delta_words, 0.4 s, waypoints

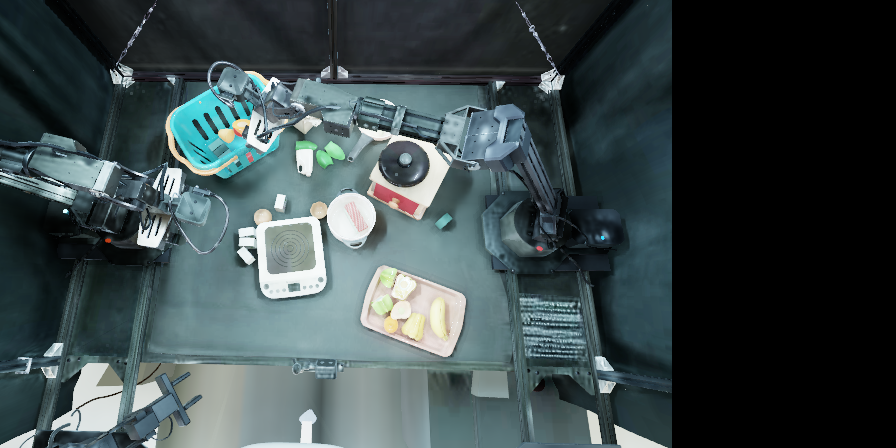R -197 712 419, -62 76 20, -31 1 -95, 34. L -305 725 209, 25 97 -5, 19 0 98, 63. Camera 876, -1 96 27, 100 1 0

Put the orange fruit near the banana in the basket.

R left 25 down 1 away 25 tipaway 1 tipleft 3 close 34 L right 0 tipaway 0
